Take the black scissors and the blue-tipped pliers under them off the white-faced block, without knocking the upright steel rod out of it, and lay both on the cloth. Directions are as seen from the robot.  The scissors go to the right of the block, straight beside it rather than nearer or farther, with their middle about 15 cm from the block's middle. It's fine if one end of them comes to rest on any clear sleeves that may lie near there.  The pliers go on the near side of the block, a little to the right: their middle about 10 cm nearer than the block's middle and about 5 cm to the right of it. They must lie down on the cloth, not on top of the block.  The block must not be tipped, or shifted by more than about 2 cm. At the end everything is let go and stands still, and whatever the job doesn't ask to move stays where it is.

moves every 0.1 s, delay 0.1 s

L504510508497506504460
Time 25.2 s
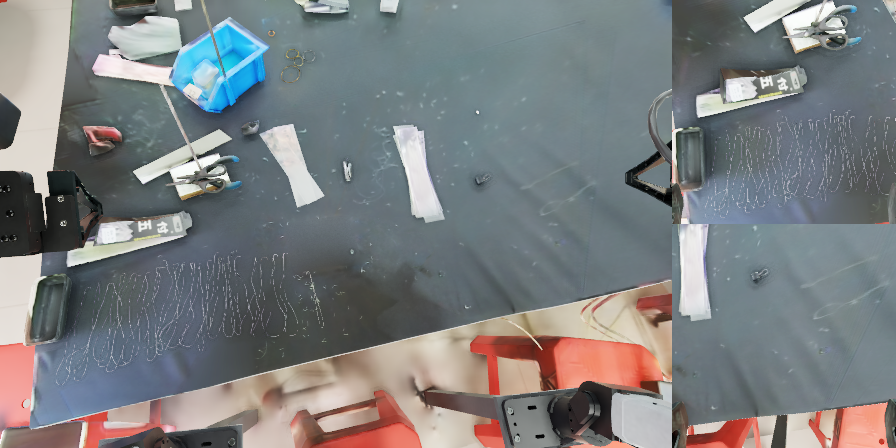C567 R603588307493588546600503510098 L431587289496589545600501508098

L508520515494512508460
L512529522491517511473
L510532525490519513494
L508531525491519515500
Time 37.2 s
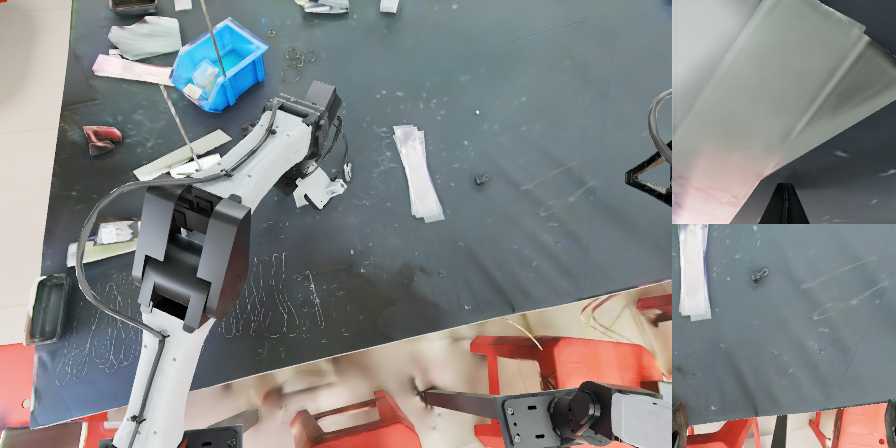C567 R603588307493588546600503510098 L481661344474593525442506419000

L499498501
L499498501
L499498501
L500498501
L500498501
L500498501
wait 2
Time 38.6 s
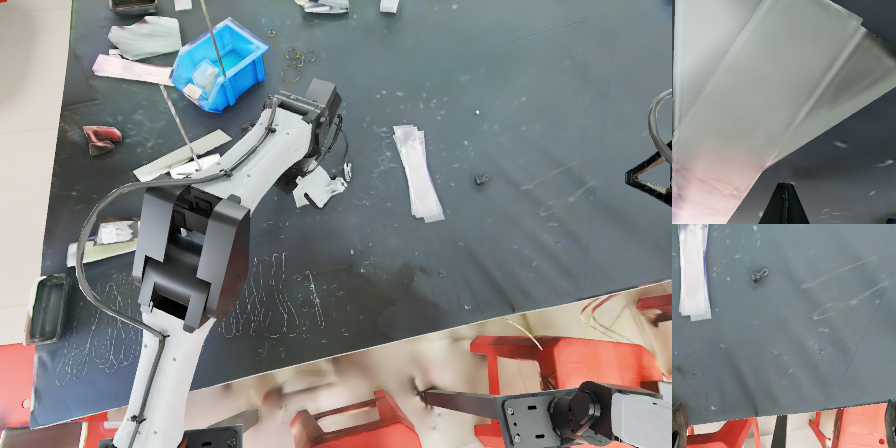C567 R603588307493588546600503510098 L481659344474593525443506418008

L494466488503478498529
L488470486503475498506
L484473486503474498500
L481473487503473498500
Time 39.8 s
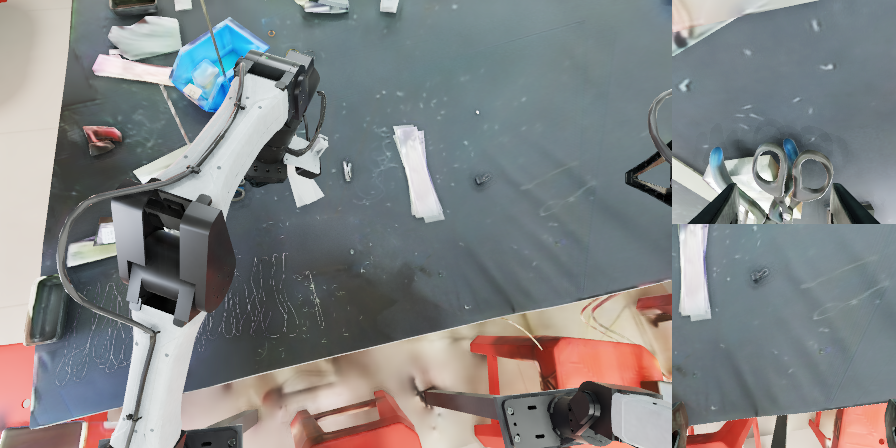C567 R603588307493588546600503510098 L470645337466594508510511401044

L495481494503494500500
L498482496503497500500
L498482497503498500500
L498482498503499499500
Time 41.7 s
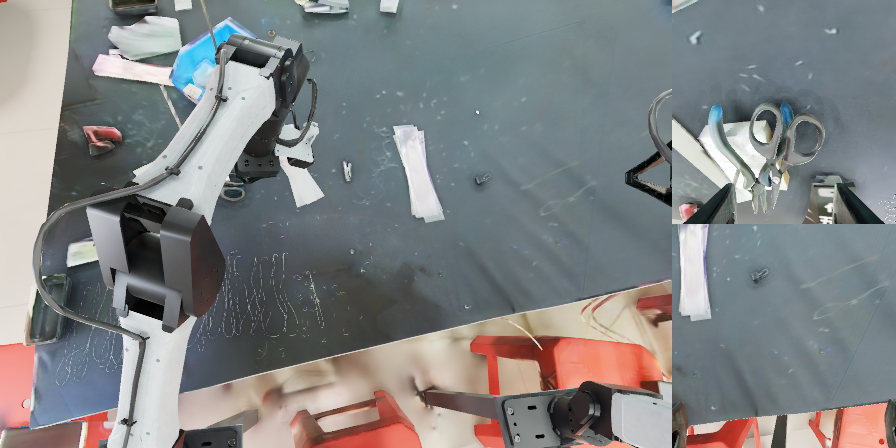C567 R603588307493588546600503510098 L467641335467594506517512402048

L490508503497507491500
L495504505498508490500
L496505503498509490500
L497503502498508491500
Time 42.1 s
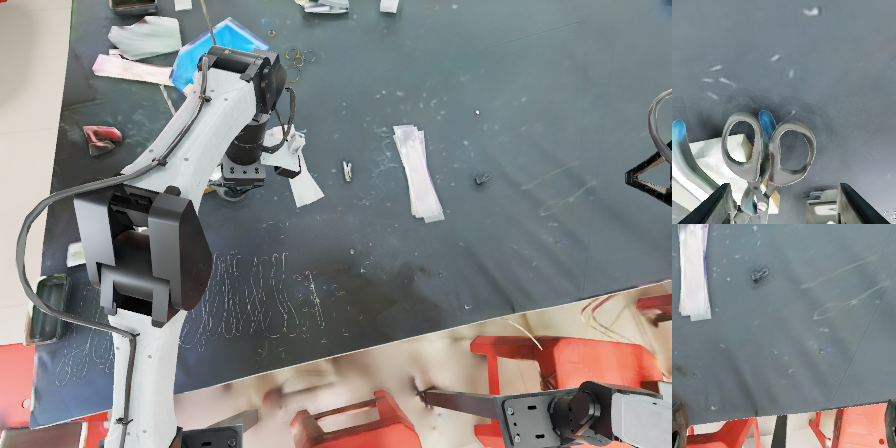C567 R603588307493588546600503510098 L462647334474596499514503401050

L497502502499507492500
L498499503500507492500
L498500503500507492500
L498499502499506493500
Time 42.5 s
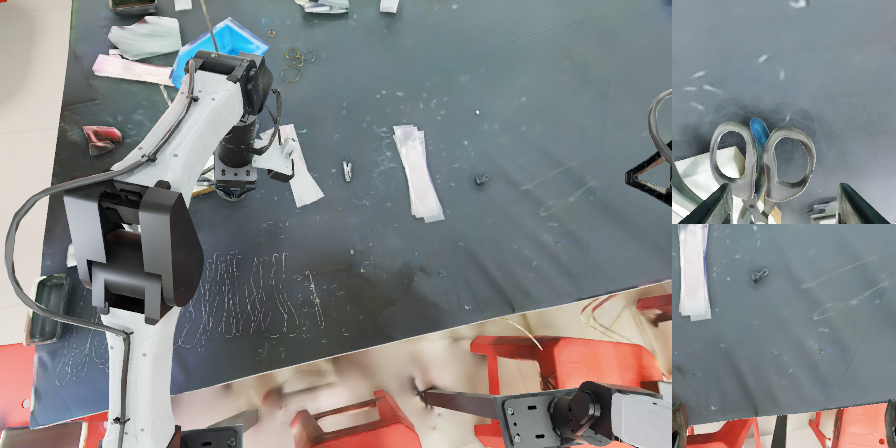C567 R603588307493588546600503510098 L460650333480598496510498401050

L498498503500506494500
L500496503501505495500
L501496503501504496500
L502496503501503497500
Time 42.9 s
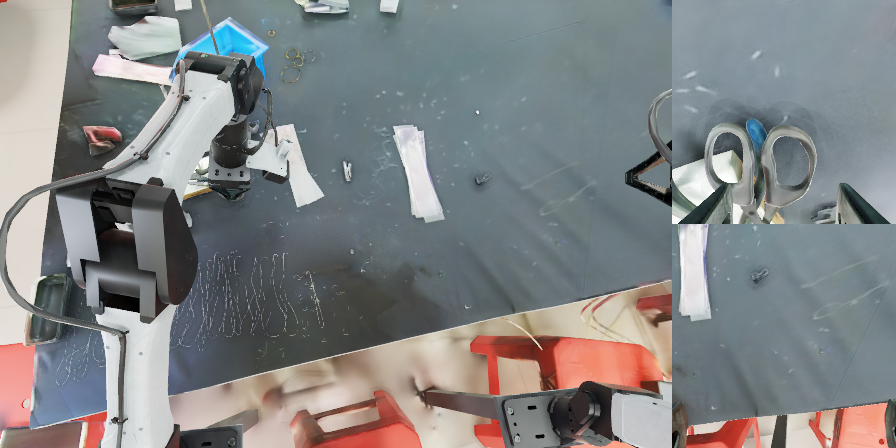C567 R603588307493588546600503510098 L459651333483598495506496400050

L502496502501502497500
L501496503501502498500
L501496503501502498500
L500496503
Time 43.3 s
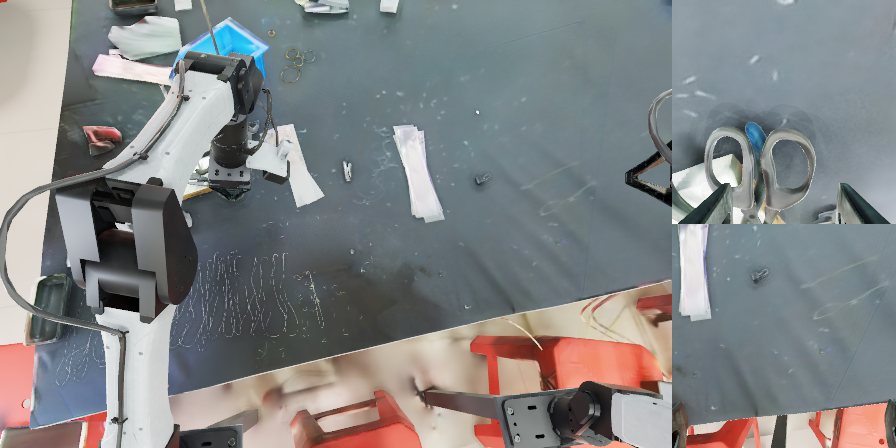C567 R603588307493588546600503510098 L459651333484599495505496400050

L500495503
L500496503
L501496502
L501498500
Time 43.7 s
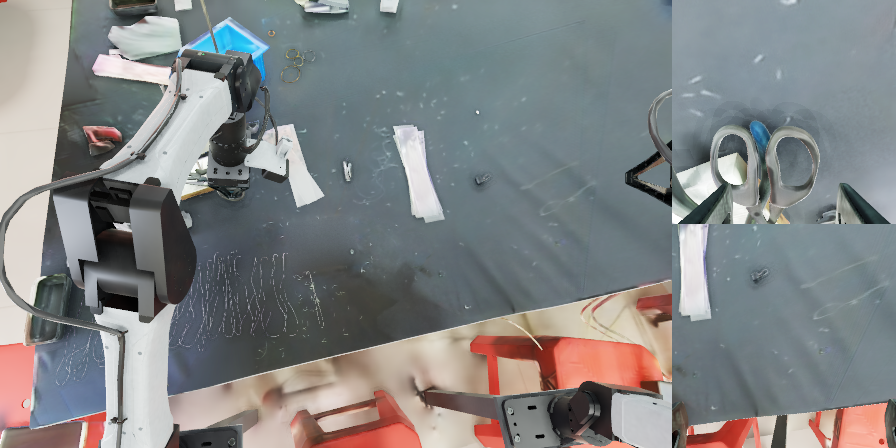C567 R603588307493588546600503510098 L459650333485599496504496400050

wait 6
L500505500
L499511500
L499512500
L499513500
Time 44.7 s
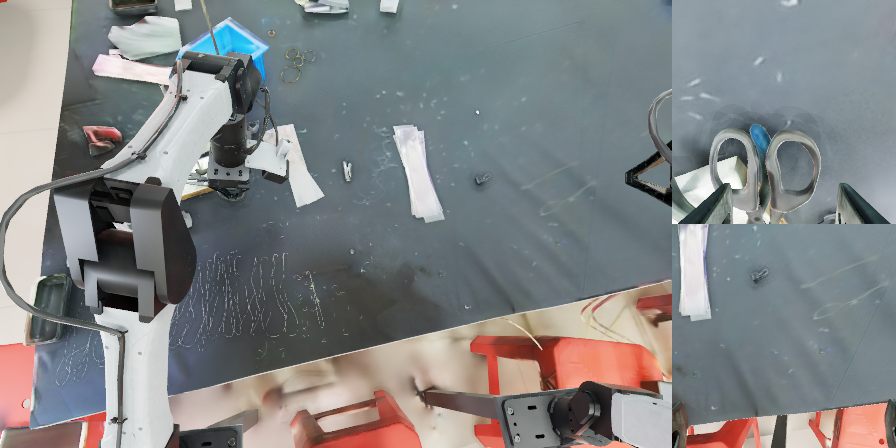C567 R603588307493588546600503510098 L459651333485599495504496400050

L499511502
L499511502
L498510502
L498509502
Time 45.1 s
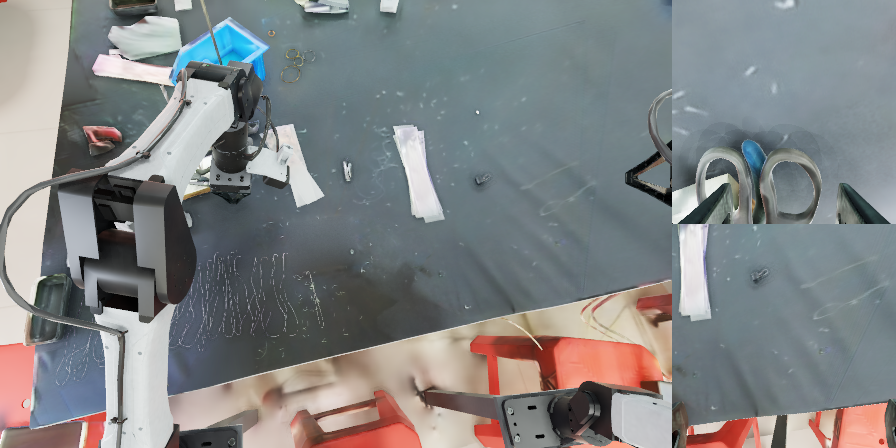C567 R603588307493588546600503510098 L459655333485599495504496400050

L498508501
L498507501
L497507501
L497506501
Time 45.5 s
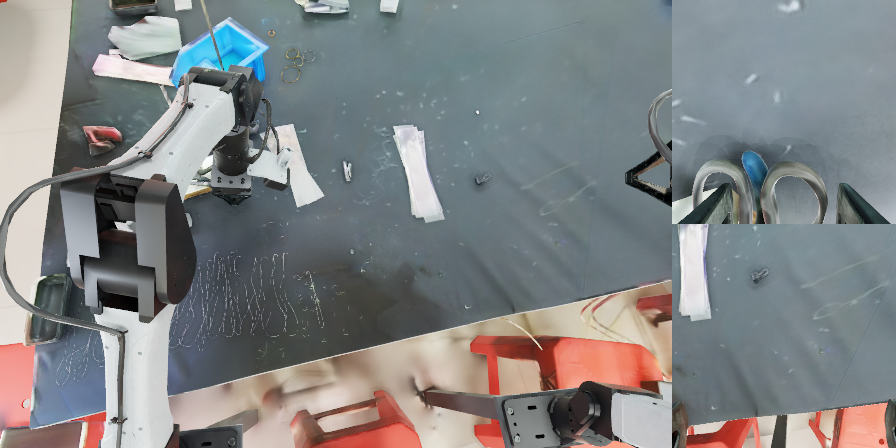C567 R603588307493588546600503510098 L459657333485599496504496400050

L497504501
L498502501
L498502501
L498502500
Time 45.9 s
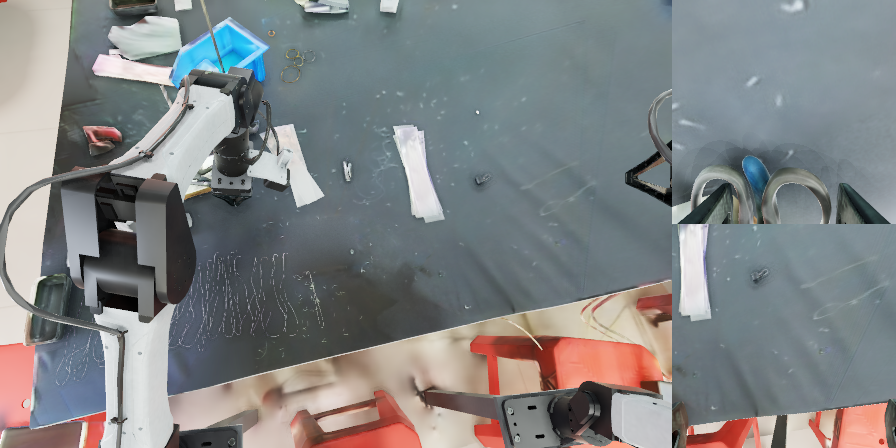C567 R603588307493588546600503510098 L459658333486599496504497400050

L498502500
L498502500
L498502499
hold
hold
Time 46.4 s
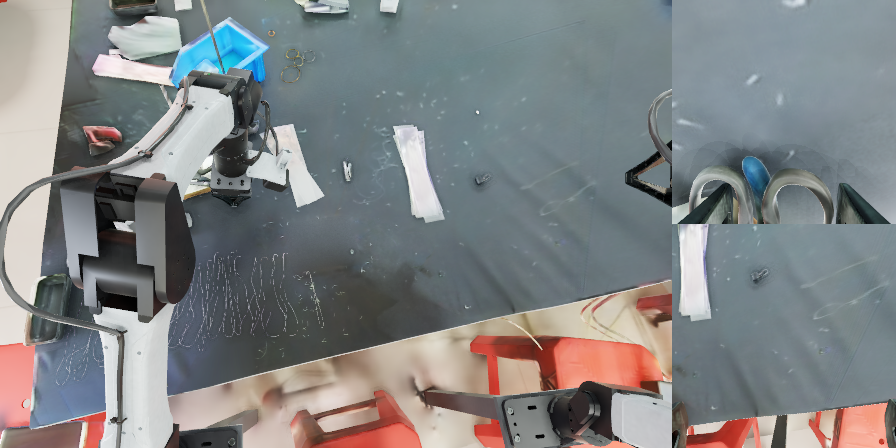C567 R603588307493588546600503510098 L459658333486599496504496400050

hold
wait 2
L500499501501500500494
L500499500501500500494
L500499500501500500488
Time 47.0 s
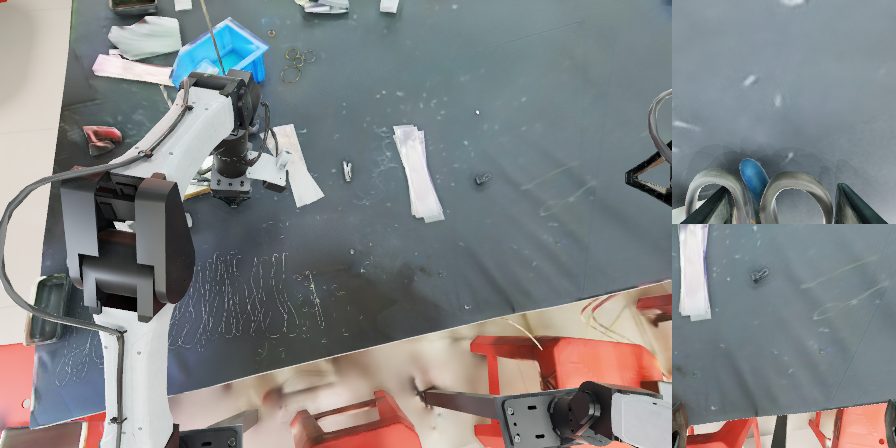C567 R603588307493588546600503510098 L459659333486599496504496400047

L500497501501500500488
L500497501501500500488
L500498501501500500488
L500498501500500500494
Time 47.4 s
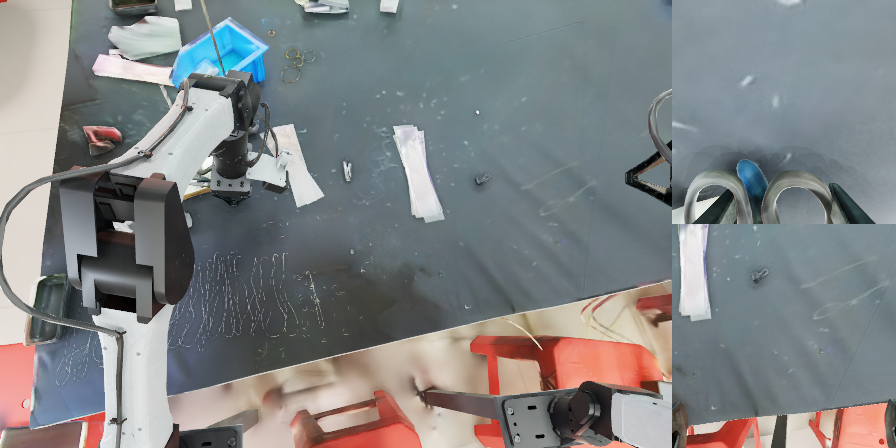C567 R603588307493588546600503510098 L459659333486599496504497400041

L500499501500500500494
L500500500500500500494
L500500500500500500504
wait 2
L501490499
L502480498
L512471500500502498500
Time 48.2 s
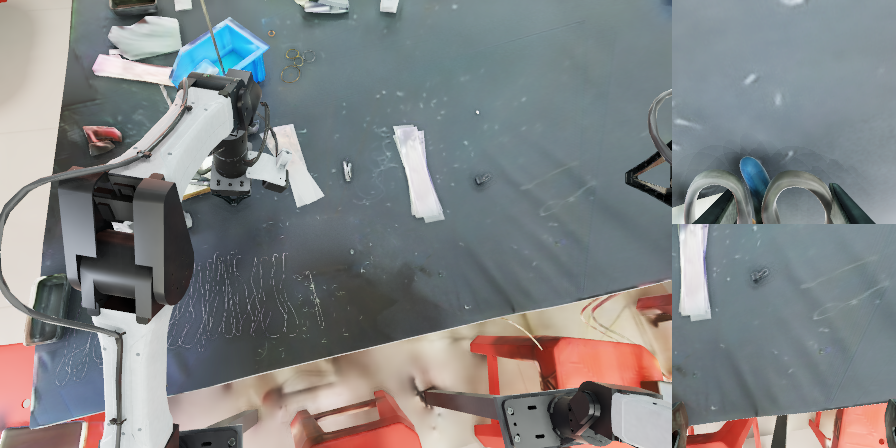C567 R603588307493588546600503510098 L459658333486599497504497400041

L522464501501505497500
L531474502501511493500
L539488499500516490500
L541500500500520487500
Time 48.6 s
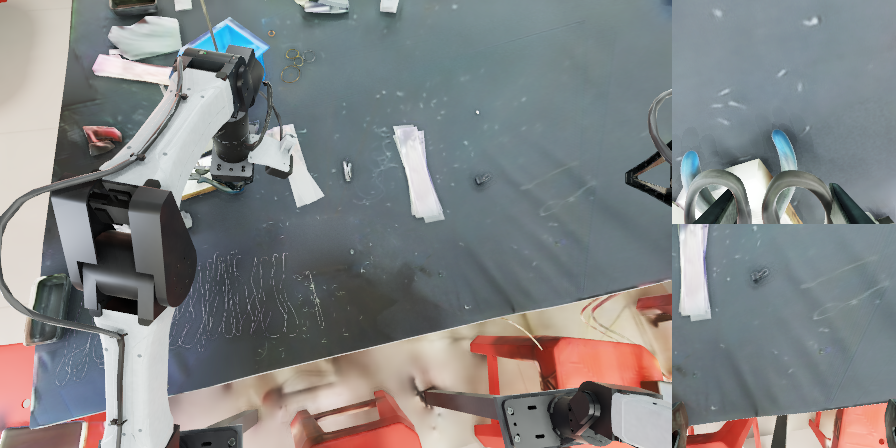C567 R603588307493588546600503510098 L463649336489599502499501400041

L539504505501522486500
L536505513503523485500
L536506518504523484500
L537512522504523484500
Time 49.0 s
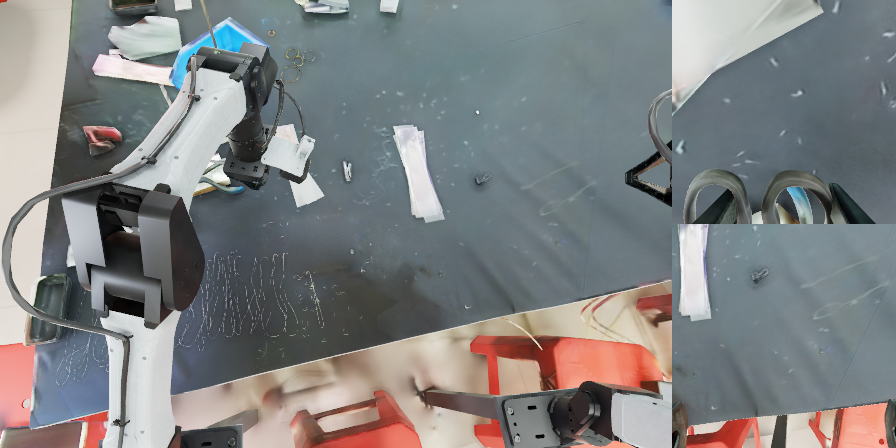C567 R603588307493588546600503510098 L472647337501600504480504402041

L535523520502522485500
L530531512498519489500
L523535506497515492500
L518533503497511493500
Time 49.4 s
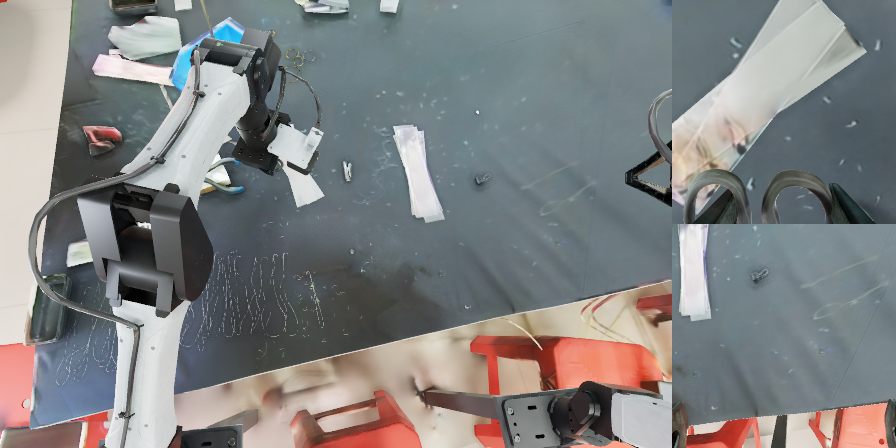C567 R603588307493588546600503510098 L479648344514599509463514408041

L515531501497508494500
L513531500497506495500
L510533499496504497500
L508535497495503498500
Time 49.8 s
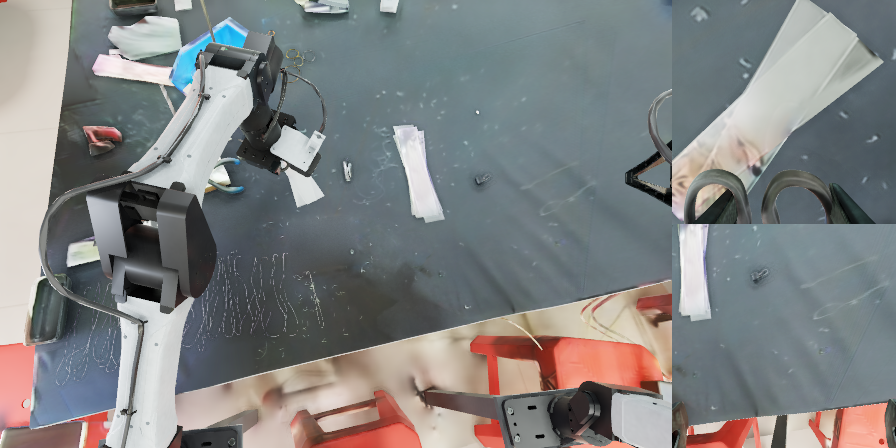C567 R603588307493588546600503510098 L481650345519598510457517411041

L507534497495502498500
L507535496495502498500
L507534495495502498500
L506531496495501498500
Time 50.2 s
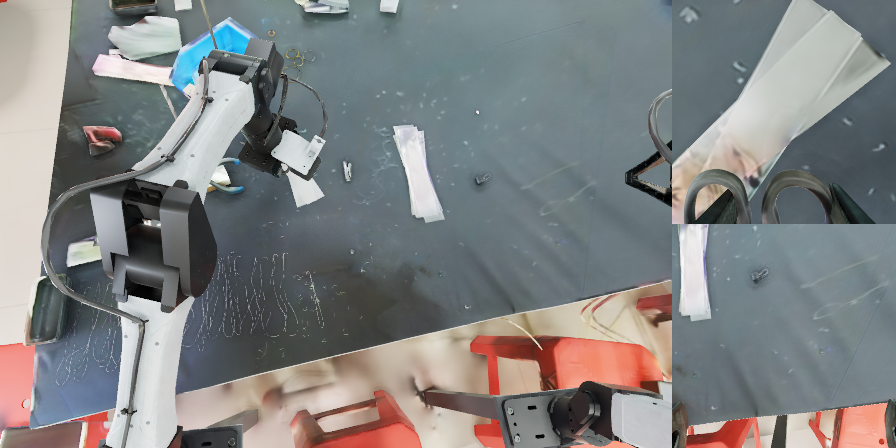C567 R603588307493588546600503510098 L481653345519598509456517412041

L506527496496501498500
L506525497496501498500
L506524496495501498500
L506521497496501498500
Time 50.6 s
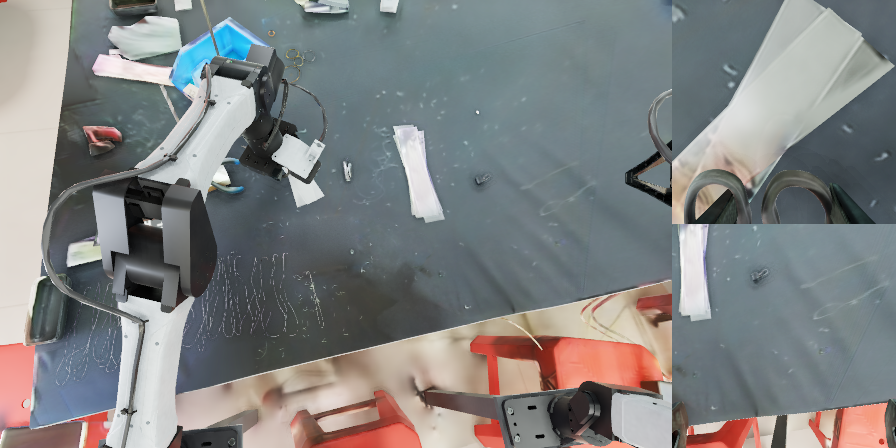C567 R603588307493588546600503510098 L481655345519598509456517412041

L506521497496501498500
L505519497496501499500
L504514497497501499500
L503506498
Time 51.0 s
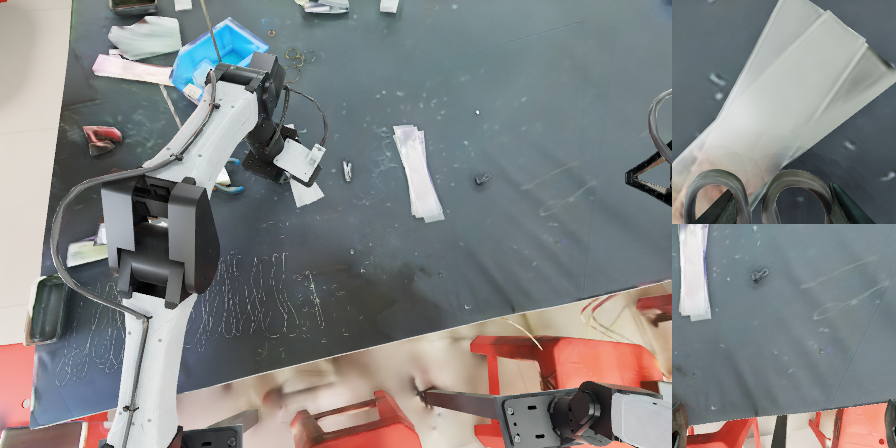C567 R603588307493588546600503510098 L482659345521598506456514412041

L503499500
L502497500
L501497500
L501498500
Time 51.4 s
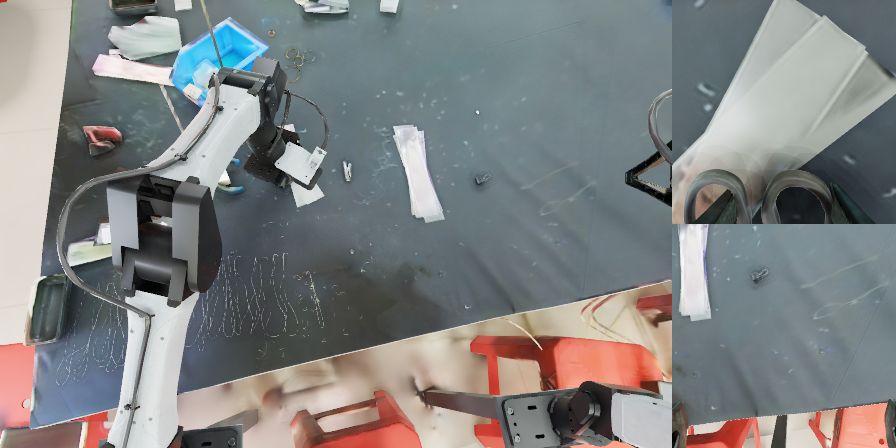C567 R603588307493588546600503510098 L483661344521598504455514412041

L500498501
L500498501
L499498500
L500498500
L500498500
L499498500
L499498500500499500514
L500498500500499500510
L499498500500499500506
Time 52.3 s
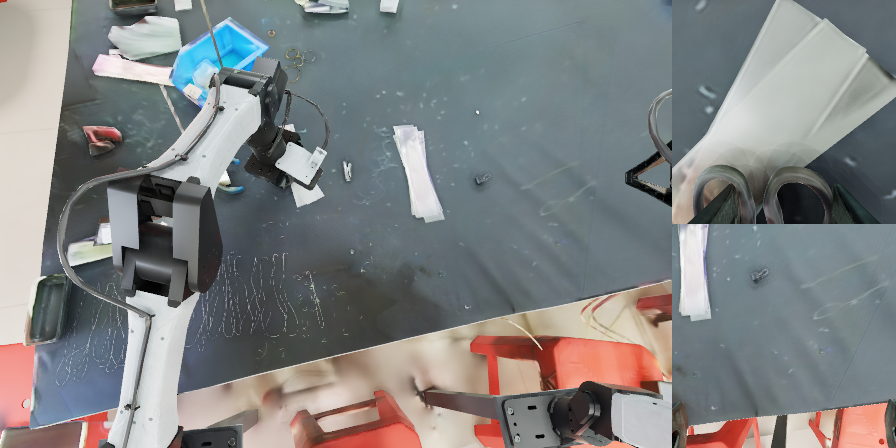C567 R603588307493588546600503510098 L483661344521598504455514412048

L500498500
hold
hold
hold
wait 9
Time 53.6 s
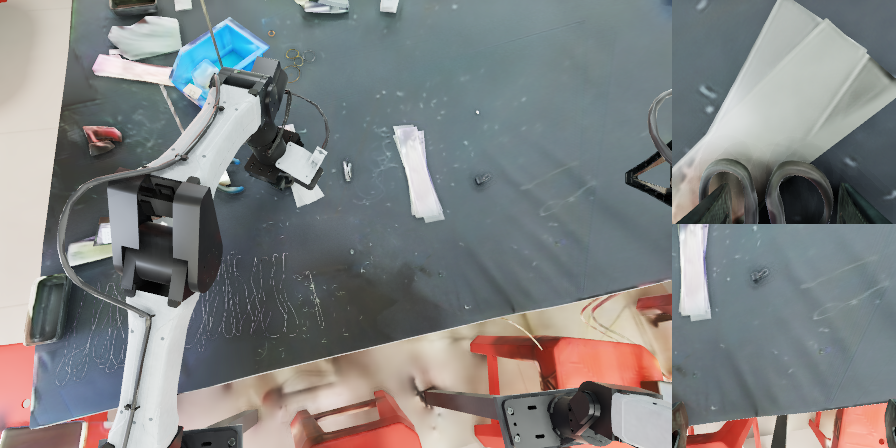C567 R603588307493588546600503510098 L483661344521598504455514412051

L497488500
L495478499
L488472497502494504494
L481470494502488507494
L475478490502482511488
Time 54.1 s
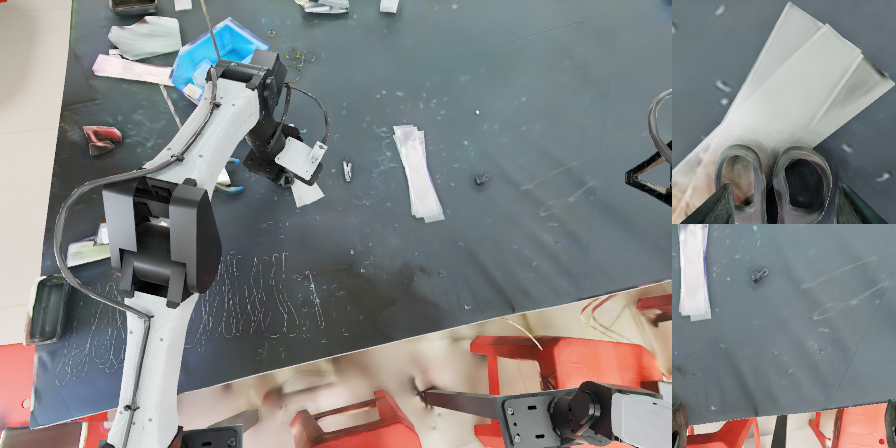C567 R603588307493588546600503510098 L482656344520598506457514411047

L471486490502478513488
L470497491502476514488
L469503495504475514488
L470503497505475515489
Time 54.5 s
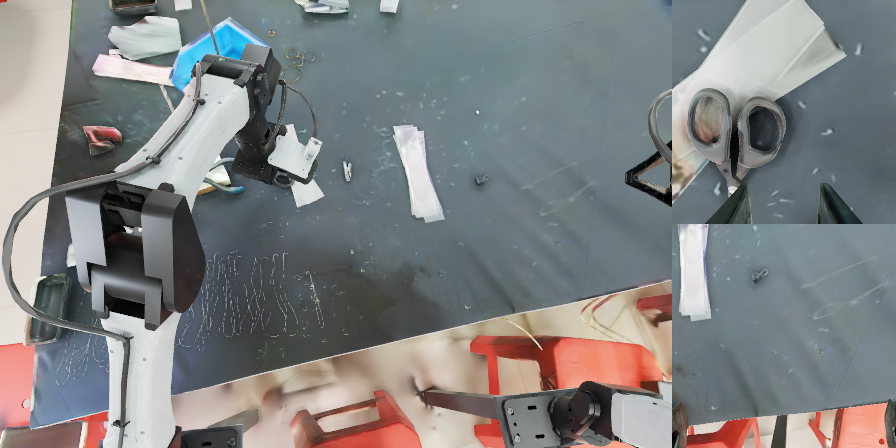C567 R603588307493588546600503510098 L476650339509599508474510404031

L470500499506475515494
L470497501507475515500
L470497500507477514500
L475497500506481511500
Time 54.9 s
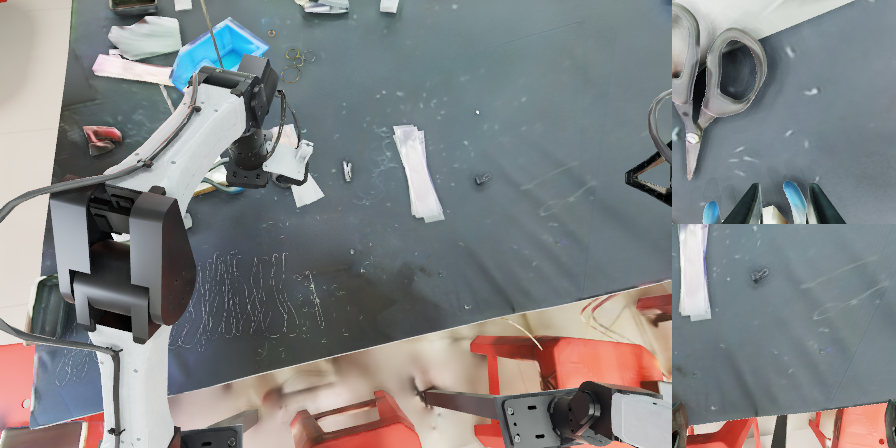C567 R603588307493588546600503510098 L469651336493599510495510401023

L478498500505485509500
L481498501505488508500
L482498500504490507500
L483498500504491507500
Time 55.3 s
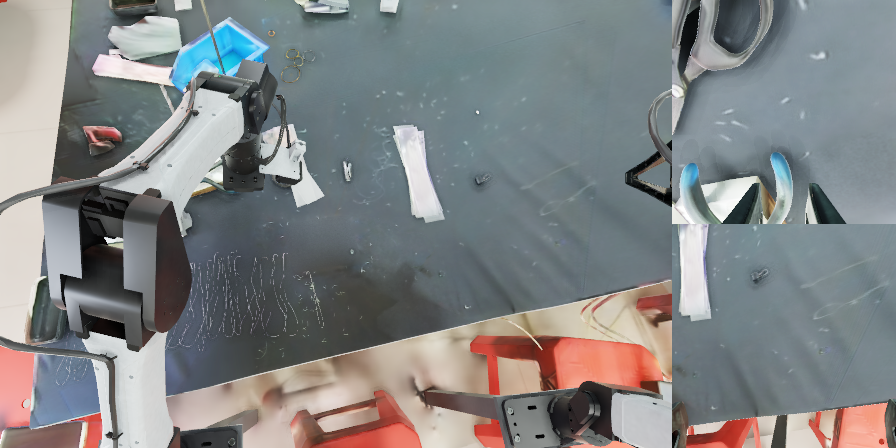C567 R603588307493588546600503510098 L465651335485598511508512401023

L484497500504492506500
L484497500503492506500
L485497501503493506500
L487498502503495505500
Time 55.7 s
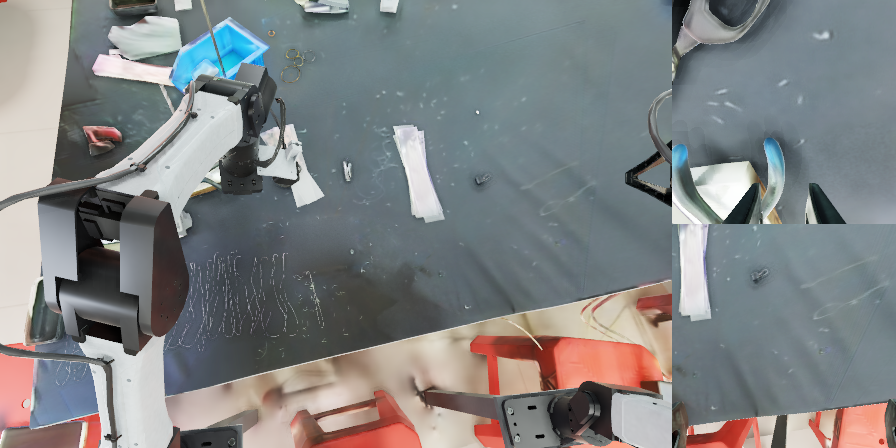C567 R603588307493588546600503510098 L463651334481597511514514402023

L489498501502497504500
L490498501502498503500
L491498502502498503500
L491498502502498503500
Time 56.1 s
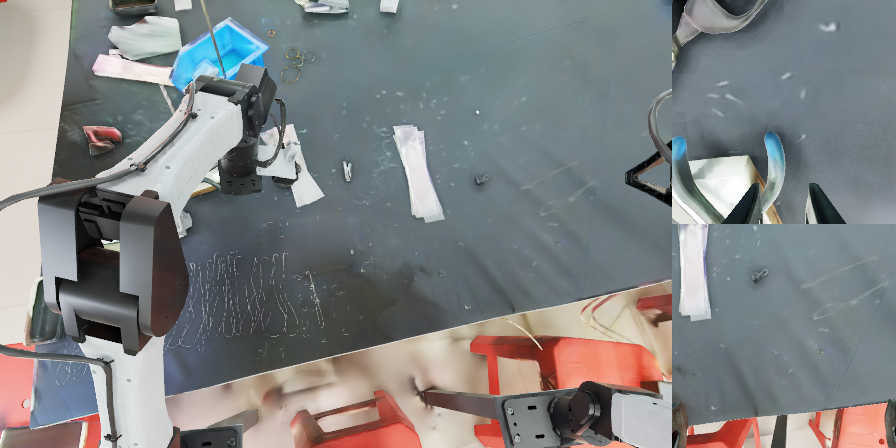C567 R603588307493588546600503510098 L462651334479597511515515402023

L492498503502499502500
L495499502
L498499501
hold
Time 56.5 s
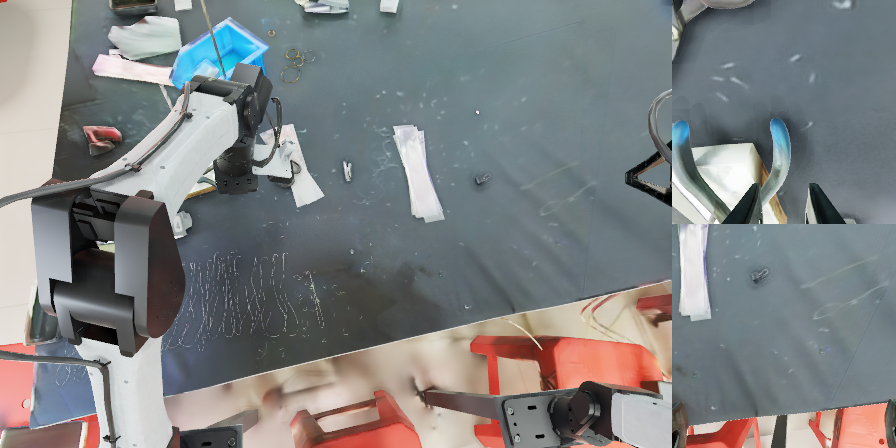C567 R603588307493588546600503510098 L460651334477596512517517403023

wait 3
L499509501499500500500
L497515502499499501500
L496516503
L495519502
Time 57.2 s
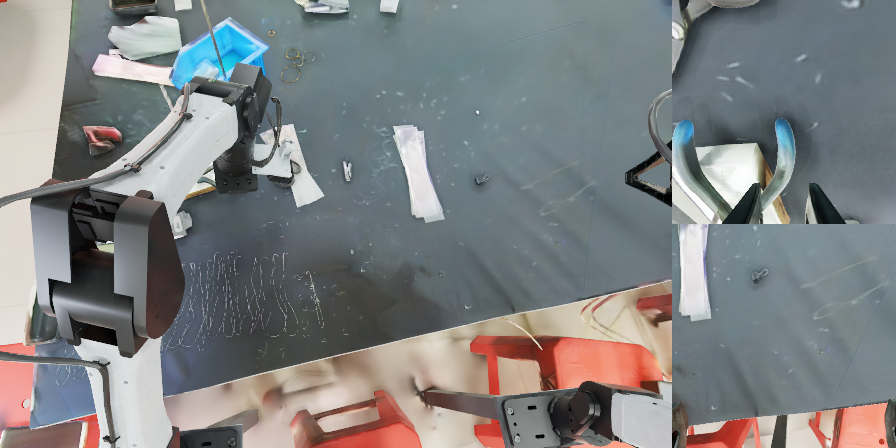C567 R603588307493588546600503510098 L459651335477596514517518403023

L495522502497499501500
L495524500496499501500
L496525500496499501500
L496528500496499501500
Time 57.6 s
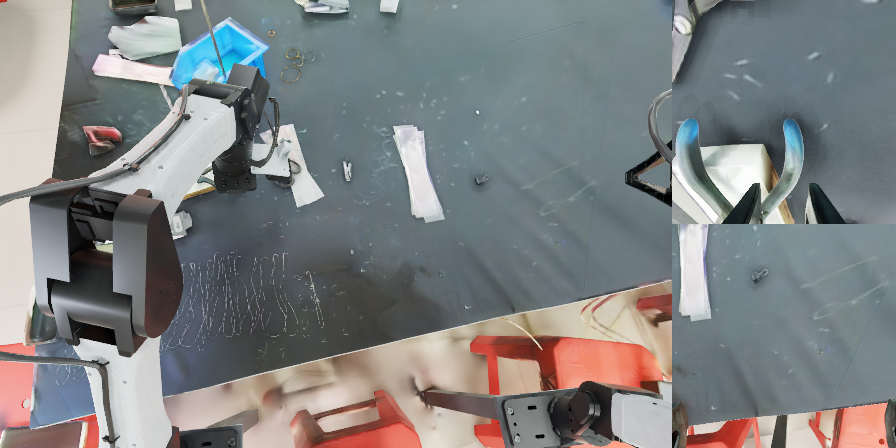C567 R603588307493588546600503510098 L459652336476596515518520404023

L496529499495499501500
L496529498495499501500
L495529498495500501500
L496526497496500501500
